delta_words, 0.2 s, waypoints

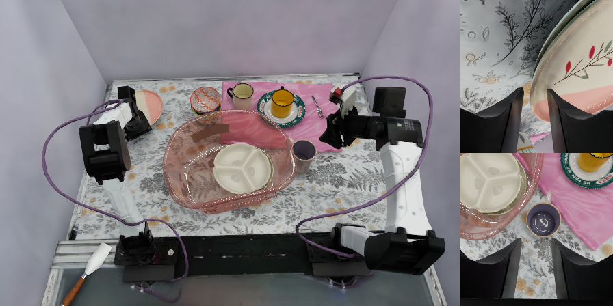R 259 700 482, -59 59 56, 70 1 72, 33. L -355 938 686, -15 94 31, -51 -34 79, 28. Camera 982, -2 86 51, 100 2 0

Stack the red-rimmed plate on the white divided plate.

R right 0 tipaway 0 open 1 L right 1 near 1 tipaway 0 close 28
